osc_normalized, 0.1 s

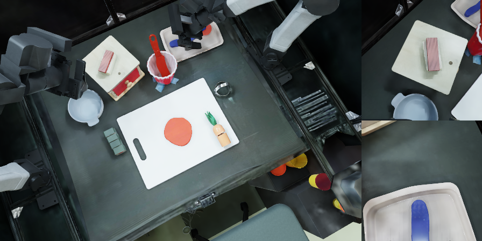R 223 -221 26, 26 53 -81, 95 -30 11, 74. L 158 185 211, 37 -41 -83, -75 -67 0, 74. Camera -194 26 852, 18 -10 -98, -47 -88 0

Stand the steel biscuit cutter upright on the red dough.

[-0.112, -0.043, 0.097, -0.028, 0.017, 0.037, -0.99, 0.000, 0.000, 0.000, 0.000, 0.000, 0.000, -1.00]
